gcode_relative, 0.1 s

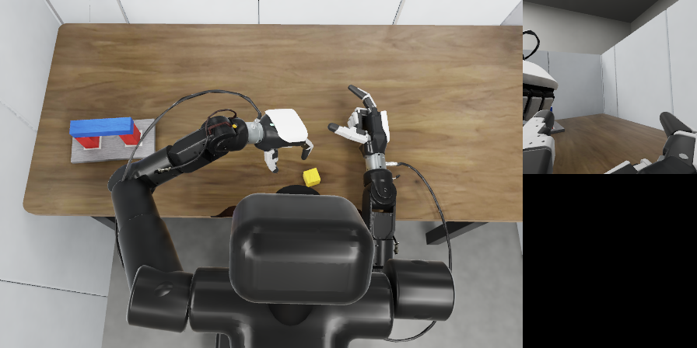R 447 -169 128, 48 80 37, 87 -49 -6, 105, tips -4 73 186, -4 199 180, -14 122 115, -33 124 111, -52 127 109. L 323 -32 96, -35 -15 -92, 38 -92 0, 62, tips 9 100 184, 8 181 179, 17 124 114, 36 124 110, 55 127 108. Camera -38 35 1065, 32 0 -95, -3 -100 -2

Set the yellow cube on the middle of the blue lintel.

T2 G91 G1 X-2.5 Y-8.7 Z-2.8 A0.0 B0.3 C-1.0 S69.6
